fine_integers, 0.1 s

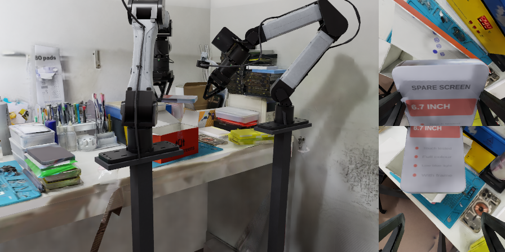R 189 -95 213, 43 44 -79, 71 -70 0, 97. L 295 27 201, 0 -2 -100, 70 -72 1, 89. Camera -758 692 375, 78 -58 -22, -60 -80 0
18887,-9544,21258,-25386,-10671,-8781,9739,29536,2738,20143,28957,11777,-54,8931

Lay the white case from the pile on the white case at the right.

18887,-9544,21258,-25386,-10671,-8781,9814,29077,1866,20255,29014,12072,-175,7600
